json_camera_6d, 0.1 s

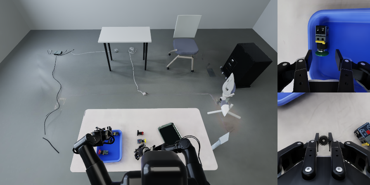R -23 502 1197, -49 30 82, 48 -69 54, 21. L -240 377 1250, 6 27 96, 11 95 -28, 49. Camera 1294, 0 -62 -78
{"right": {"position": [-0.023, 0.502, 1.197], "rotation": [-0.729, -0.656, -0.195, 0.478, -0.692, 0.541], "gripper": 0.021}, "left": {"position": [-0.240, 0.377, 1.250], "rotation": [0.992, -0.124, -0.032, 0.110, 0.955, -0.277], "gripper": 0.049}}

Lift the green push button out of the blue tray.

{"right": {"position": [-0.025, 0.510, 1.203], "rotation": [-0.731, -0.654, -0.195, 0.474, -0.692, 0.544], "gripper": 0.000}, "left": {"position": [-0.240, 0.377, 1.250], "rotation": [0.992, -0.125, -0.032, 0.111, 0.954, -0.278], "gripper": 0.049}}
